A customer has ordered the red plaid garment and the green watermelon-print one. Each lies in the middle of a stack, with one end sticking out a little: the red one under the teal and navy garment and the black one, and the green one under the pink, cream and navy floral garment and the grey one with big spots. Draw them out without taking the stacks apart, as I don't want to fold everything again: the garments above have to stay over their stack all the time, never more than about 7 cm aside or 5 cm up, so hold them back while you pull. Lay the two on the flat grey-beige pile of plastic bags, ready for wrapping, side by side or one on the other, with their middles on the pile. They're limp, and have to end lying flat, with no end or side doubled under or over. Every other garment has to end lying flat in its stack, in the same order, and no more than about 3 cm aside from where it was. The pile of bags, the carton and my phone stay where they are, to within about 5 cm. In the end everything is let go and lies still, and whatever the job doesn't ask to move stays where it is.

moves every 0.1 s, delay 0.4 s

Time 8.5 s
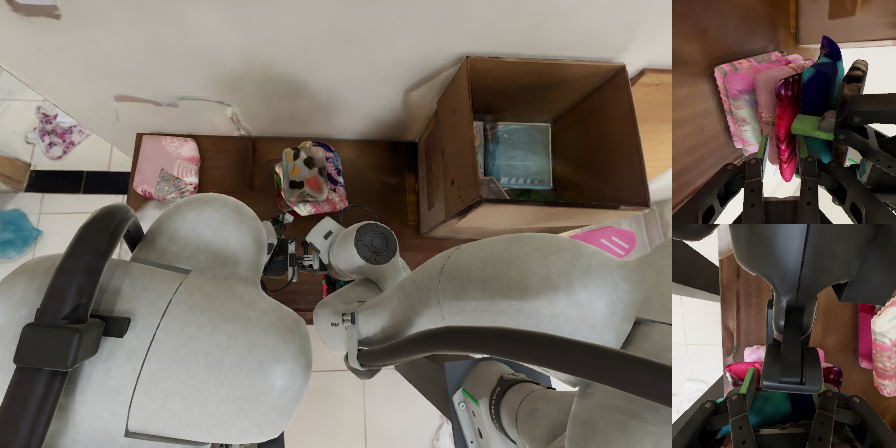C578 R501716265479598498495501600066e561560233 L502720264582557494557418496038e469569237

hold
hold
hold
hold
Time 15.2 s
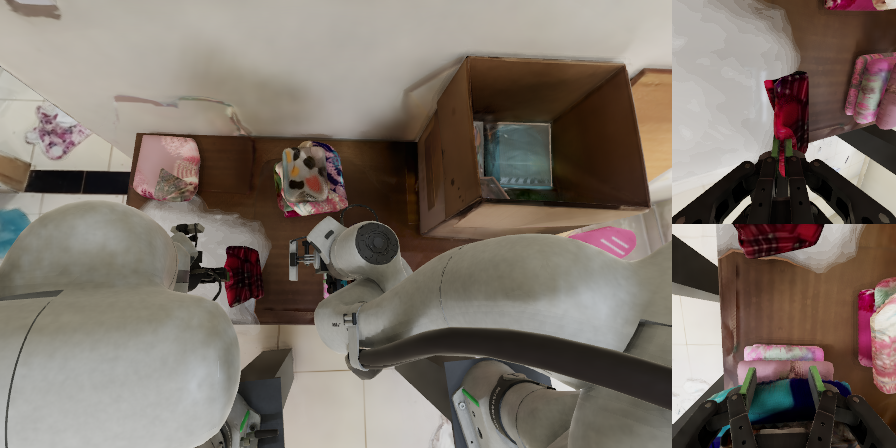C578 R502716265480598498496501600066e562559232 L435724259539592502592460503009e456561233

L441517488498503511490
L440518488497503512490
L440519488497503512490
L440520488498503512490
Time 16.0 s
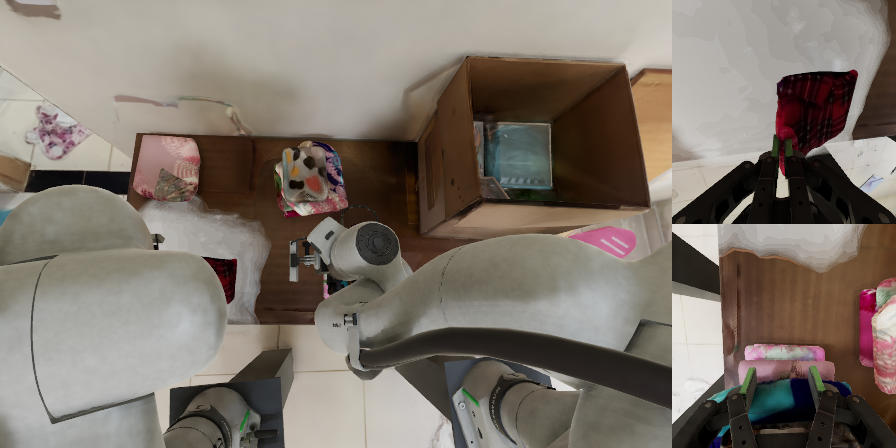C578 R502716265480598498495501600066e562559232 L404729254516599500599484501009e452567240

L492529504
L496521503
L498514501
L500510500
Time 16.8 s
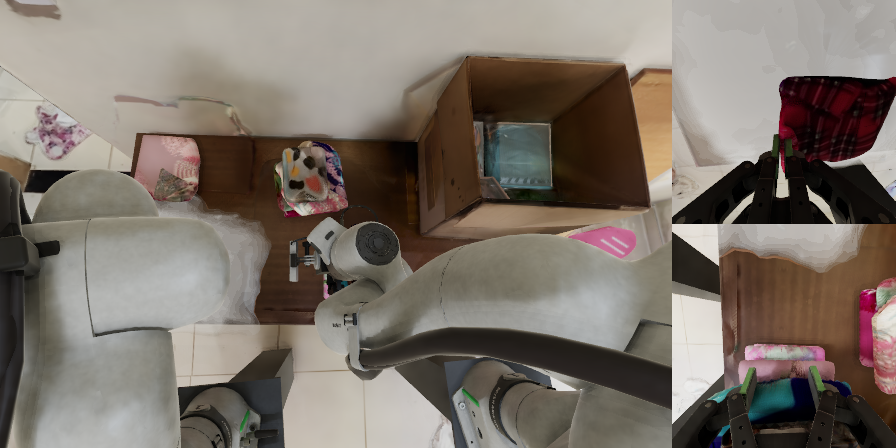C578 R502716265480598498495501600066e562559232 L392738253509600498600491499009e450579249

L501505499
L501503499
L501502499
L501501499
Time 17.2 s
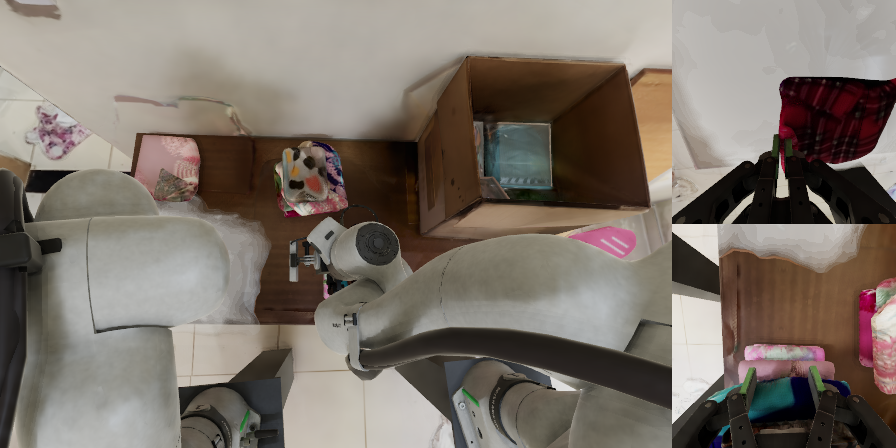C578 R502716265480598498495501600066e562559232 L392739253509600500600491499009e449580250

hold
hold
hold
hold
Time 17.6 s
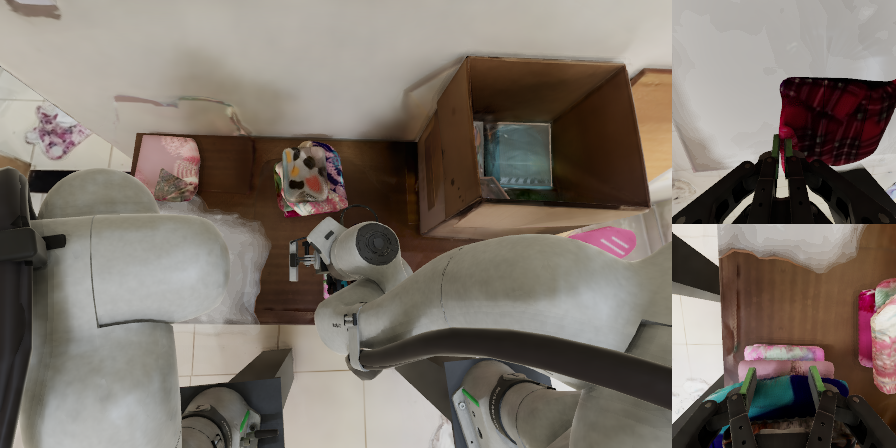C578 R502716265480598498495501600066e562559232 L392740254510600500600490499009e449581250

hold
hold
hold
hold
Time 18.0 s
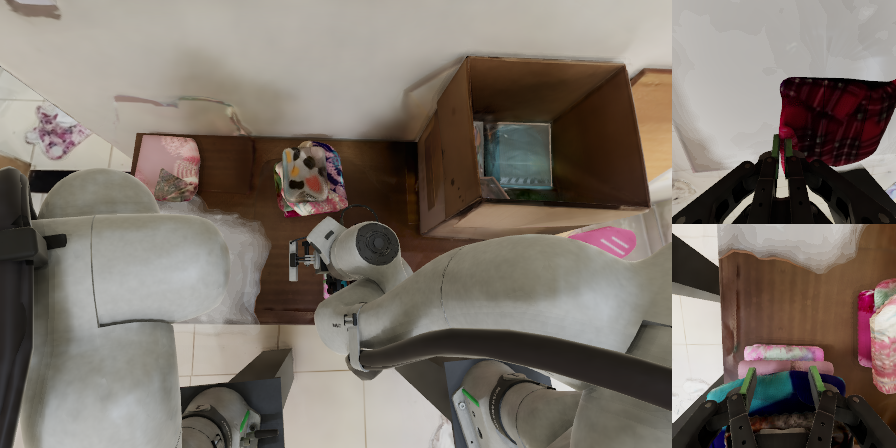C578 R501716265479598498495501600066e562559232 L392740254510599500599490499009e449581250

hold
hold
hold
hold
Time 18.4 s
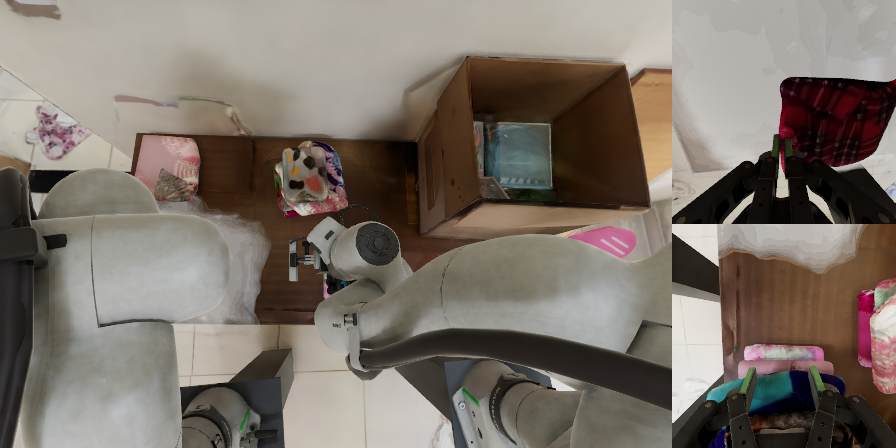C578 R501716265480598498495501600066e562559232 L392740254510599500599490499009e449581250

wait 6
R491491502501500501500 L500500499500500500528
R482481504502500502500 L500500499500500500528
R481459505503500502500 L500500499500500500528
R481439505503500502500 L500500500500499500519
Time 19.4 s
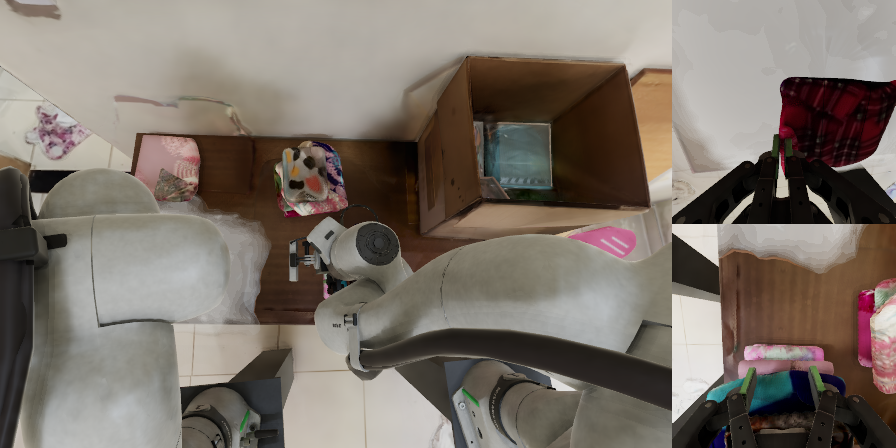C578 R501716265480598498495501600066e562559232 L392740254510599500599490499009e449581251

R488432504501501500500 L503486509502499495507
R495432504499501498500 L506472518504499490500
R499460519499500495500 L513458532503498481500
R499487534498499492500 L519446545503496475500
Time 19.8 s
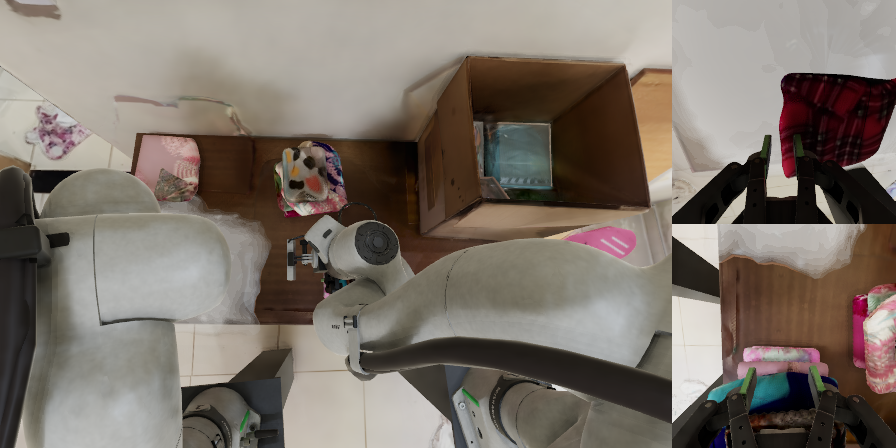C578 R499712266478598500494499600066e563557229 L392741253510599499599490499034e449581251

R493512550499499492500 L527447560503495474500
R484528561499499492500 L532453567503495474500
R477537568499499493500 L539466570502496476500
R472541571499498492500 L542478571500497478500
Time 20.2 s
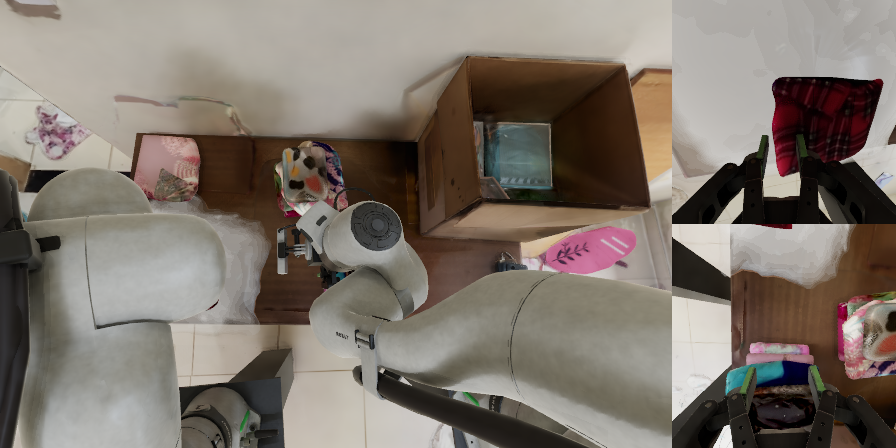C578 R498695269480598498493500600066e570550219 L395738256521598498598479498038e448579250

R471542572500498492500 L546490570498498479500
R471540573500498492500 L546497569497498480500
R472537574501498493500 L546507565496499481500
R473534575502498493500 L546515563496499482500
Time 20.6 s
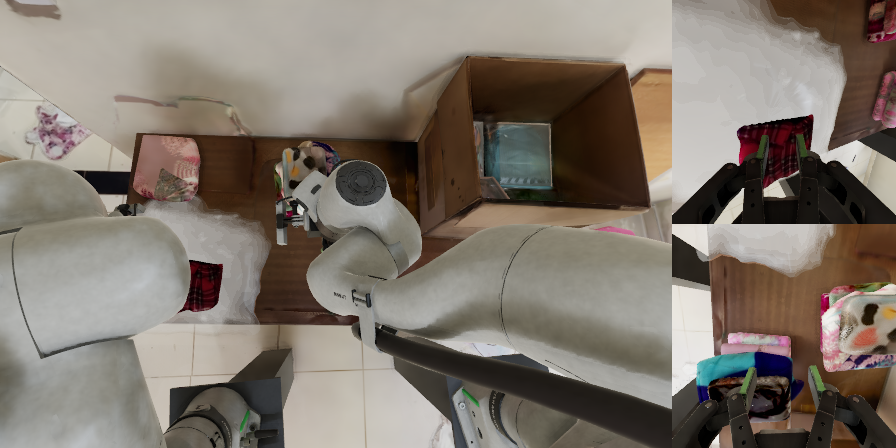C578 R499699286489599497490502599066e566555228 L409726277549587504587451501038e441574247

R474527571503498493500 L549522561496499482500
R475522567503497494500 L553525561497498481500
R476513554504497495500 L554525557498497482500
R478505544504498497500 L553524554499497482500
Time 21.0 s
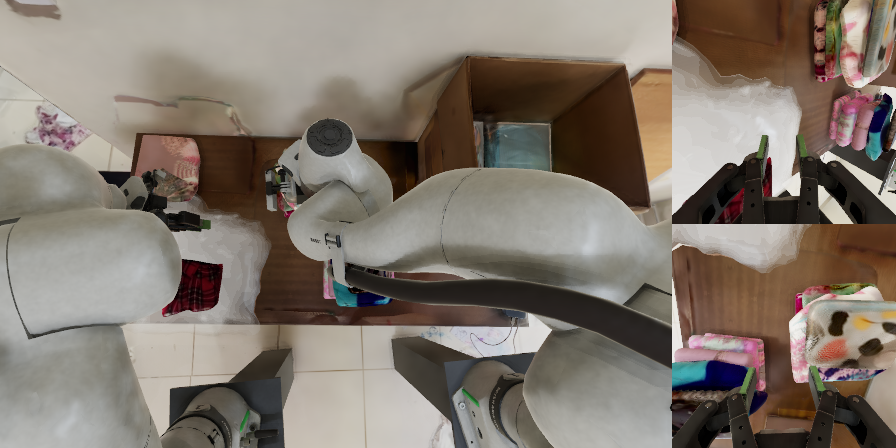C578 R495706303494600496488504599066e560565239 L425725295565576504576435502038e438579249

R483504529504498497500 L541514546500497485500
R488505518503498498500 L530504541501498488500
R491507511503498497500 L513496531501498493500
R493508508502498497500 L501492522500498496500
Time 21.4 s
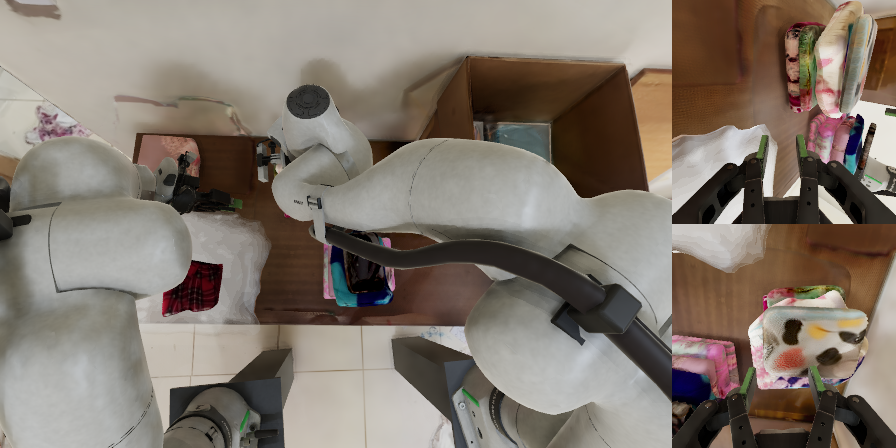C578 R490709321498600497487503599066e555576247 L446734311580560503560420503038e435593256

R494509507502498497500 L495490515499498498500
R494509508502498497500 L494490511499498499500
R494509508502499498500 L495491509
R495506506 L496492508
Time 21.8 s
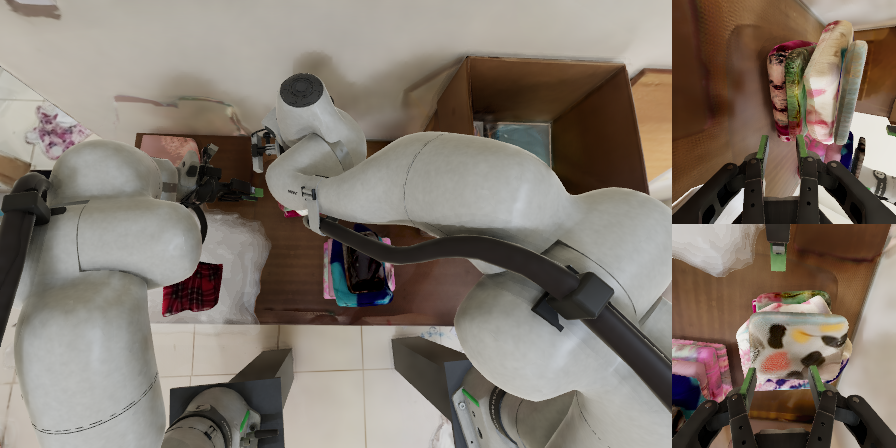C578 R488708324498600498487502599066e554579248 L455737318585553504553415502038e434602259

R497503504 L497493507
R499500502 L498494504
R501497500 L499496501
R502497499 L500498499
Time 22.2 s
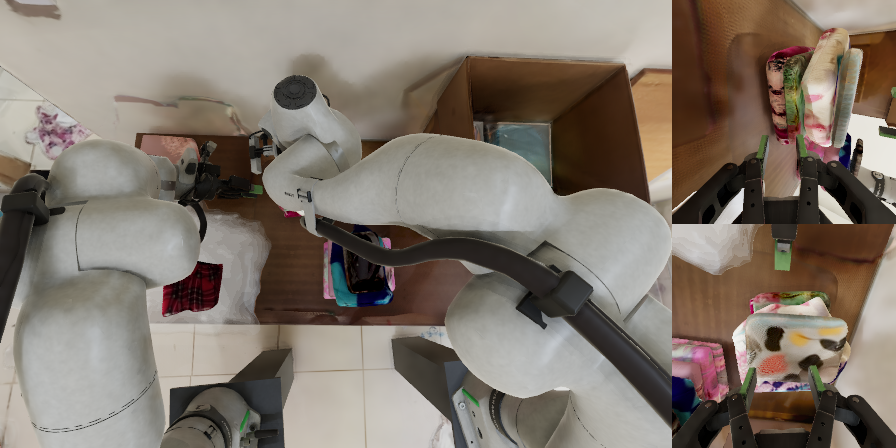C578 R487710325500600499484501599066e552581248 L454736320585552505552415502038e433603259

R502497498 L500498498
R502498498 L500498498
R502498498 L500498498
R502498498 L500498498
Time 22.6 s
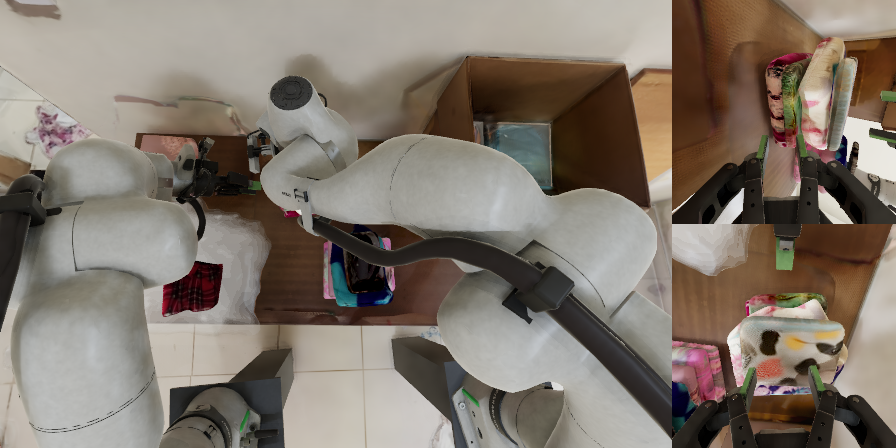C578 R486711326500600500485500599066e551582249 L454735322586551506551414503038e433603259

R502498498 L500498498
R502498498 L500499498
R502498498 L499499498
R502498498 L500499498
R502498498
R502498498
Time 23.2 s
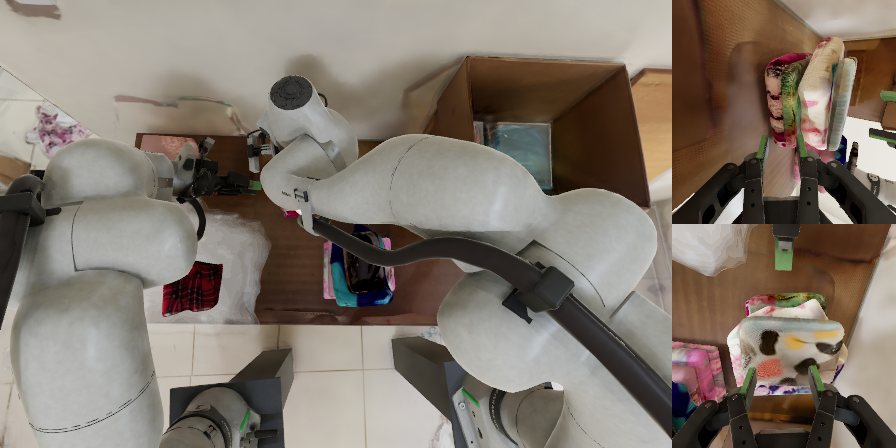C578 R486711326500600500486500599066e551582249 L454735322586551506551414503038e433603259

R502498498
R502499498
hold
hold
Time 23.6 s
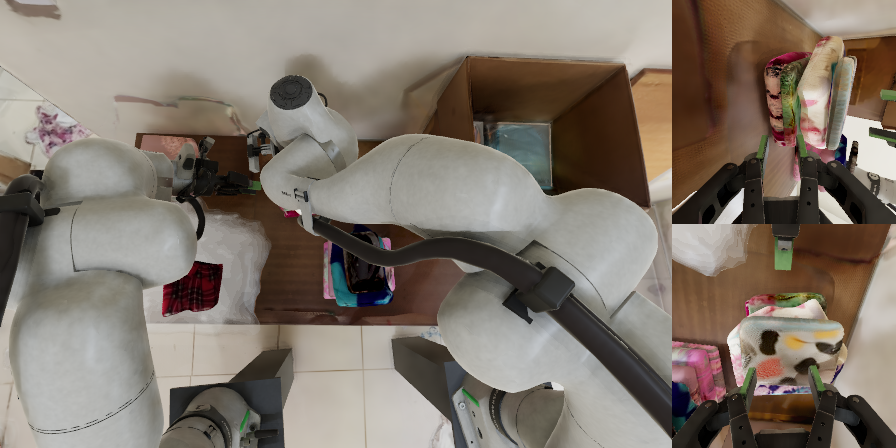C578 R486711326500600500486500599066e551582249 L454735322585552505552414503038e433602259

hold
hold
hold
hold
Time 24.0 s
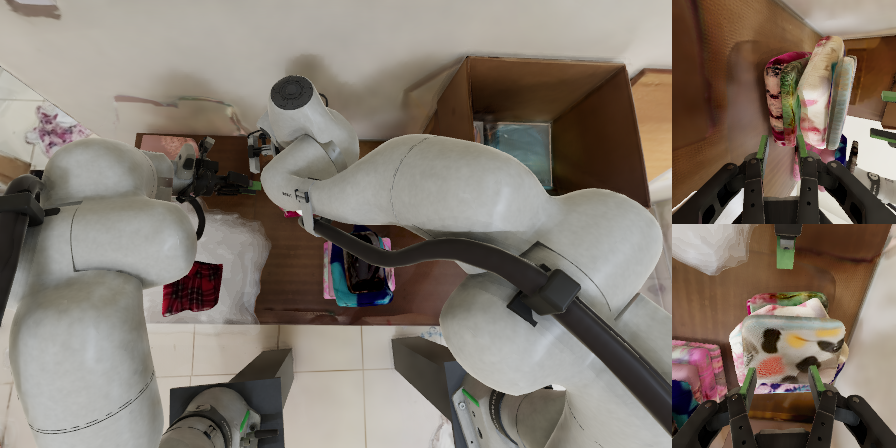C578 R487710325501600500486500599066e552581249 L454735322586552505552414503038e432602259

hold
R498500500
R498500500
R489506497499498502500 L506504501
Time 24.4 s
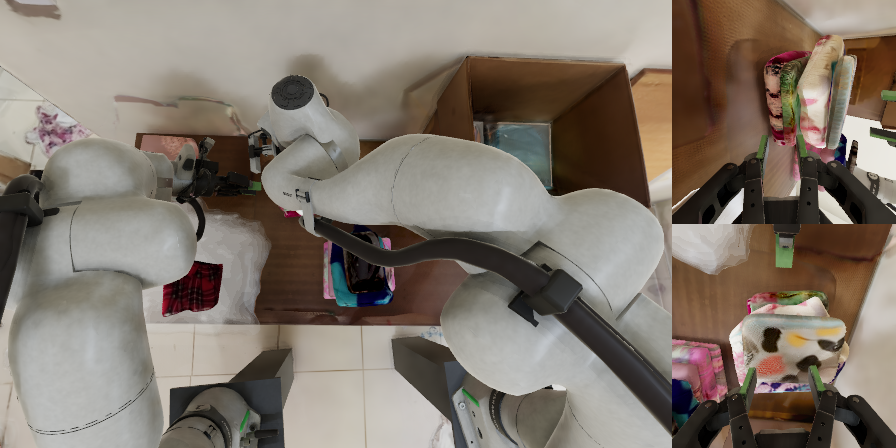C578 R487710325501600500486500599066e552581249 L454734321586552505551414503038e433602259

R480511494498497503500 L513507501
R467516492498495506500 L518509501
R457520493497494507500 L520511502
R457521498498494508500 L517511503
R455527502498494508500 L515511504
R455533504498494509500 L515511505
R461532505497495508500 L512511505
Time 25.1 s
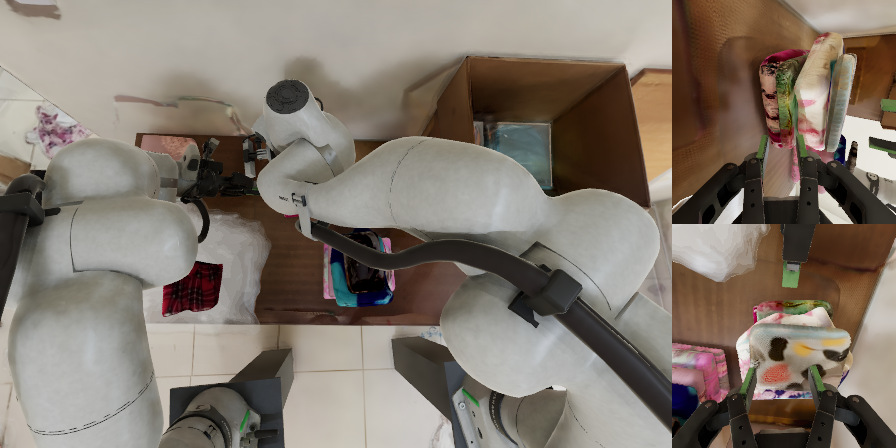C578 R483711322498600498483501599066e551582249 L458735321586551504551414503038e433602259

R470538507498497507500 L512511505
R479541508498498506500 L510511505
R485540509499498505500 L509511506500497501500
R488532507499499504500 L507511506500497501500
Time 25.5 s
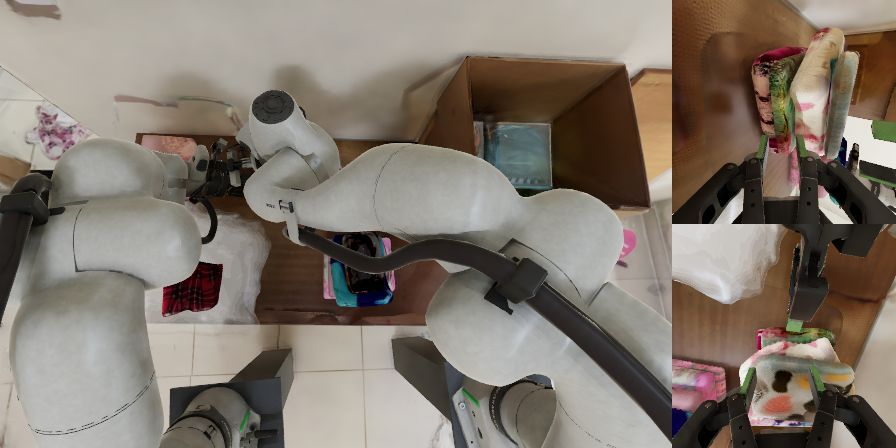C578 R472715319493600497478502598066e549587250 L462736321586551503551414503038e434602259

R489528507499499504500 L506511507500496501500
R490525507499499503500 L506511507500496500500
R491524507499499503500 L507510507500496500500
R491523506499498503500 L506511507500497500500
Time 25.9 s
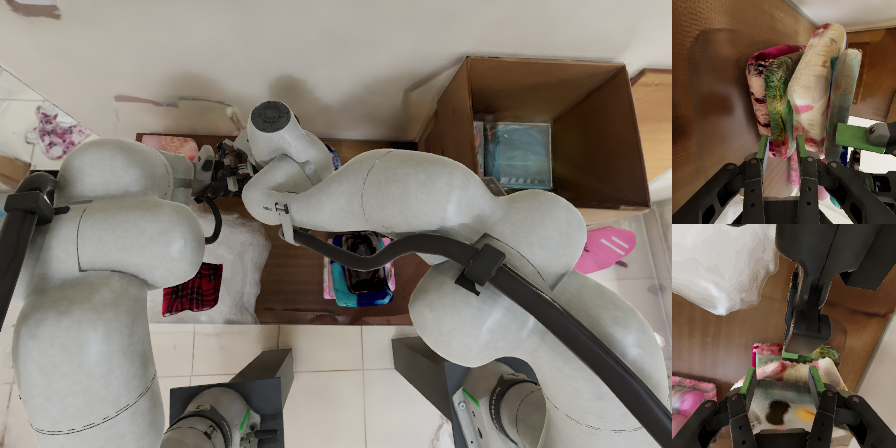C578 R468724320491600496477501597066e547595253 L465736321586551503551414502038e435602260

R491522506499498503500 L506511507500497501500
R491521506499498503500 L505511507500497501500
R490519507500499504500 L504511507500497501500
R489519509500499504500 L504511507501497501500
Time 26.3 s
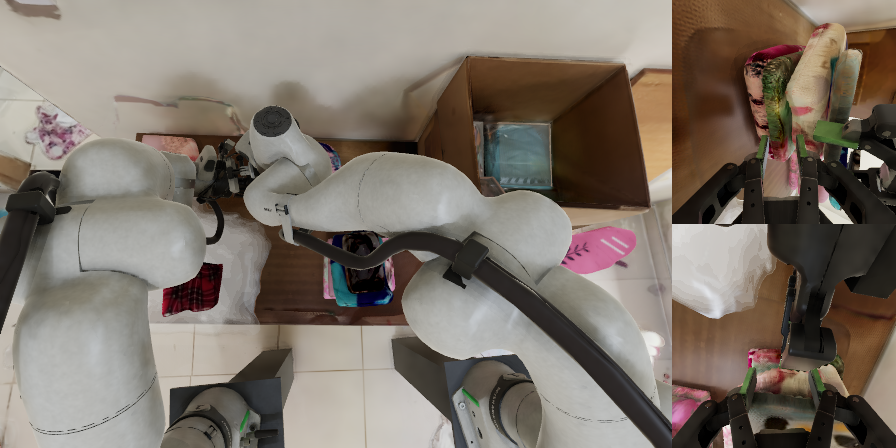C578 R468729320490599496477501597066e546599254 L466737321586551503551414502038e435602260

R490518509500499504500 L503511507501497501500
R490515508500499503500 L503510507501497501500
R491513507500498503500 L502510505
R492512505500498503500 L500509503
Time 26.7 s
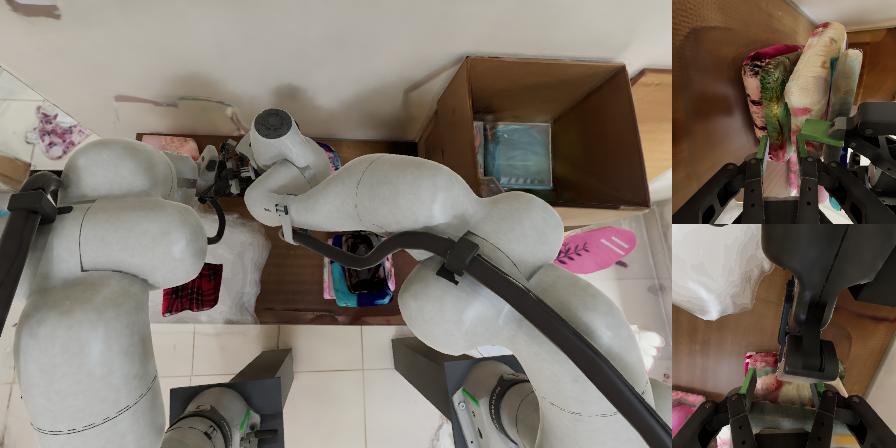C578 R467732321489599497477501597066e545602254 L467737321586551503551414502038e436602260

R492511505500498503500 L498506502
R493511504500499503500 L497503503
R493510503 L497501504
R494508502 L499499503
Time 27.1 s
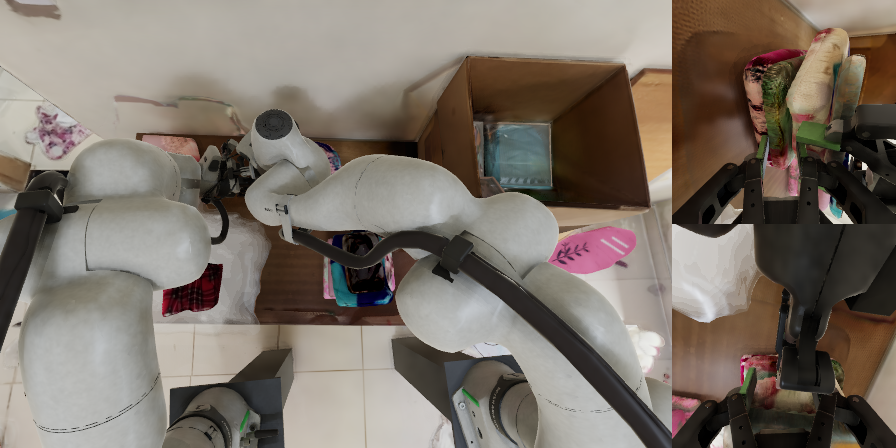C578 R467733322489599497477500597066e545604255 L468738322586552505551414504038e437603260

R496505502
R498501501
R499498500
R500497499
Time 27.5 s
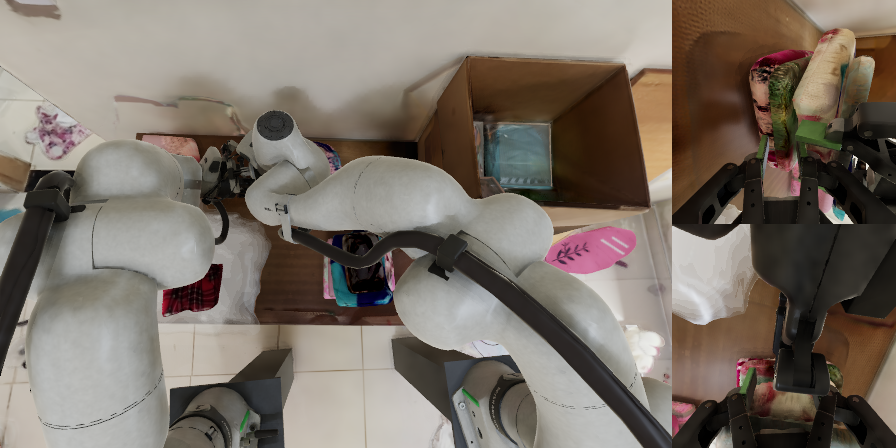C578 R466735322487599497476500597066e545605255 L467739322585552506552415504038e438604260

R500497498
R501497498
R501497498
R501497498
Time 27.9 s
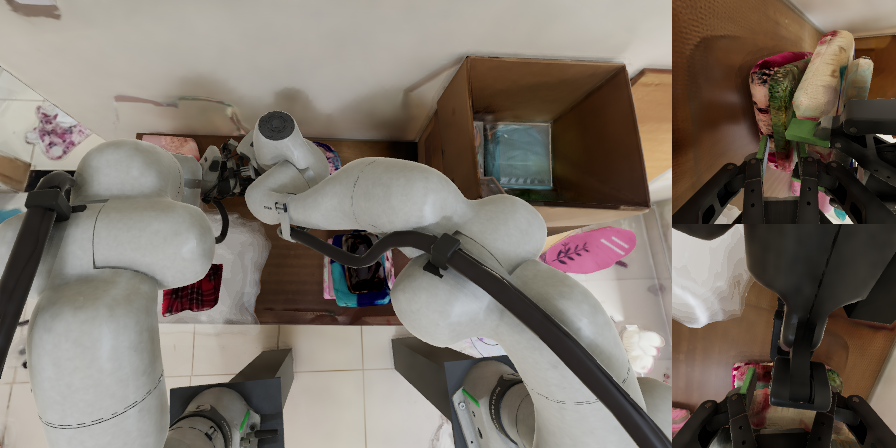C578 R465736323486599497476500597066e545608255 L467739323585552506552415503038e438604260

R501497498
R501497498
R501497498
R501497498
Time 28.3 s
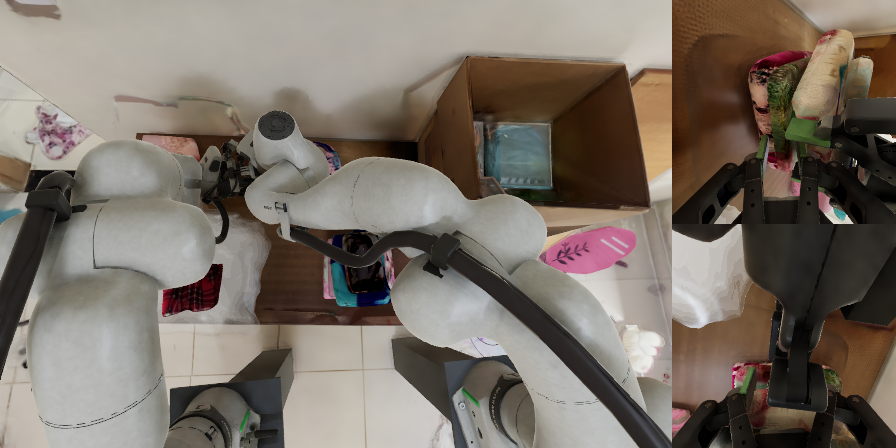C578 R465736323486599497476500597066e545608255 L468739323585552505552415503038e438604260

R502498498
R503499498
R503500498
R503500498
